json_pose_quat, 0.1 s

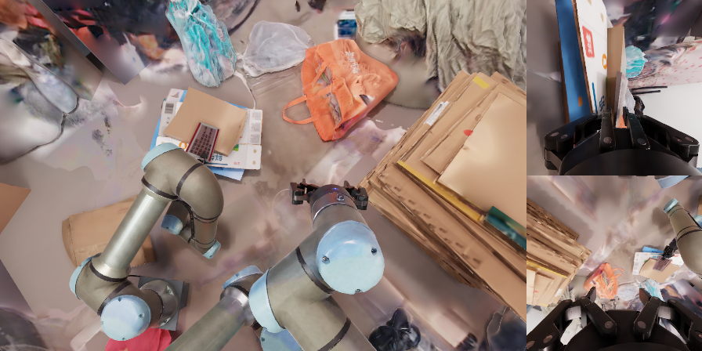R 381 -277 632, 49 0 -87, -2 100 -1, 87. L 554 153 154, 95 -18 -25, 20 -23 95, 26. Camera 241 -193 1255, 23 8 -97, 10 -99 -6
{"right": {"position": [0.381, -0.277, 0.632], "rotation": [0.254, -0.008, 0.967, -0.001], "gripper": 0.087}, "left": {"position": [0.554, 0.153, 0.154], "rotation": [0.433, 0.652, 0.445, 0.435], "gripper": 0.026}}

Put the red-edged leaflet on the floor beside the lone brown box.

{"left": {"position": [0.561, 0.152, 0.154], "rotation": [0.435, 0.650, 0.446, 0.434], "gripper": 0.000}}
